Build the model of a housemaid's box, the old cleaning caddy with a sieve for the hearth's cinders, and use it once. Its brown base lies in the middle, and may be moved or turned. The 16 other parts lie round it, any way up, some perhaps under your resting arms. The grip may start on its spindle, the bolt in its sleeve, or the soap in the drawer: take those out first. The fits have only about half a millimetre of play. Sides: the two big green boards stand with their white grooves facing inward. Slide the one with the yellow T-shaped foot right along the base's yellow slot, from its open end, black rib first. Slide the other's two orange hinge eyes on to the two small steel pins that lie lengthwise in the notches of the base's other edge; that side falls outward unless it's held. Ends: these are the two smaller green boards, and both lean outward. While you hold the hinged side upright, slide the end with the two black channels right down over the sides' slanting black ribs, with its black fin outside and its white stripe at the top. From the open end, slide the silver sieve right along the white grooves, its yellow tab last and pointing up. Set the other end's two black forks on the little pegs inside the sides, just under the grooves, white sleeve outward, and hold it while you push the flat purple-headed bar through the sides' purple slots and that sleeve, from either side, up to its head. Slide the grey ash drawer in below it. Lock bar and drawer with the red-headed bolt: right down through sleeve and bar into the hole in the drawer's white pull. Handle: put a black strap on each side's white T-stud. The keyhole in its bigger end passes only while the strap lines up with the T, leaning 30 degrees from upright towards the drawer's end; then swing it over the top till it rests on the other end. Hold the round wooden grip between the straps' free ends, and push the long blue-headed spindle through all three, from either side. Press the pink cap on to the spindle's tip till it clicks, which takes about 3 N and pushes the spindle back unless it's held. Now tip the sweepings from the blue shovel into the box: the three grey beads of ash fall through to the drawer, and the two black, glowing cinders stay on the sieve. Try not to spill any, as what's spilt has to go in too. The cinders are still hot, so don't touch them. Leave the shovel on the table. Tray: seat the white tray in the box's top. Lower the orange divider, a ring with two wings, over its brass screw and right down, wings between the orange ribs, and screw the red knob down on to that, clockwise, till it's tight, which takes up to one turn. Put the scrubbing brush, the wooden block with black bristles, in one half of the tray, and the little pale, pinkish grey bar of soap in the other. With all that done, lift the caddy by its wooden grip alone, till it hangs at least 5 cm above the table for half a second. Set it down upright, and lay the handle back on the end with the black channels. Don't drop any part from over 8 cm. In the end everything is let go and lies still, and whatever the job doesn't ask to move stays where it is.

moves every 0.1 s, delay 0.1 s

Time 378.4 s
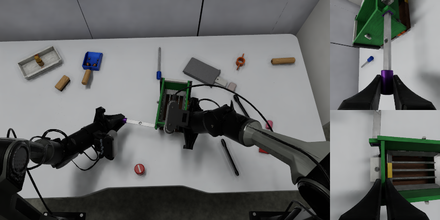C567 R508692320456587524513480597005 L466696327565547559490583445017

R500502499
R500502499
R501502500
R501502500
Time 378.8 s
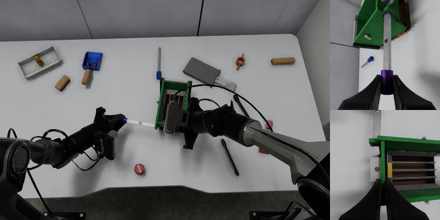C567 R508692320456587524513480597005 L467696327565547559490583445017

R501502500
R501502499
R501502499
R501502499
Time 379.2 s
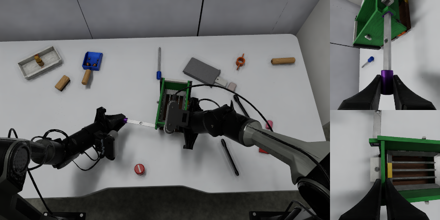C567 R508692320456587524513480597005 L467696327565547560490583446017

R501502500
R501502500
R501502500
R500502499
R500502499
R500502499
R501502500 L500500501501498501490
R501502500 L500500502501496502490
R501502500 L500500501501497502490
R501502499
R501502499 L498500503
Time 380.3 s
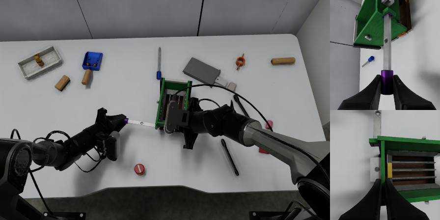C567 R508692320456587524514480597005 L468696327564547561491584446017

R500502500 L498500503
R501502500 L498500503
R501502500 L498501503
R501502499 L498501503
R500502499 L498500502
R500502499 L498500502
R501502500 L498500503
R501502500 L498501502
R501502500 L498501502
R501502499 L498501502
R500502499 L498501502
R500502499 L498501502
R501502500 L498501502
R501502500 L498501502
R501502499 L501500502
R500502499 L503500501
